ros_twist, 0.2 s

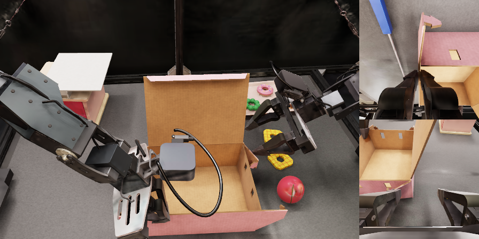R 98 -136 71, 4 81 -59, 100 -3 2, 63. L -63 60 72, -2 -51 -86, 100 -3 0, 2. Camera -314 55 530, 73 -6 -69, -8 -100 0

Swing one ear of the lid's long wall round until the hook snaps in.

right_twist: {linear: {x: -0.022, y: 0.035, z: -0.005}, angular: {x: -0.01, y: -0.01, z: -0.01}}
right_gripper: {position: 0.063}
left_twist: {linear: {x: 0.000, y: 0.000, z: 0.000}, angular: {x: 0.00, y: 0.00, z: 0.00}}
left_gripper: {position: 0.000}
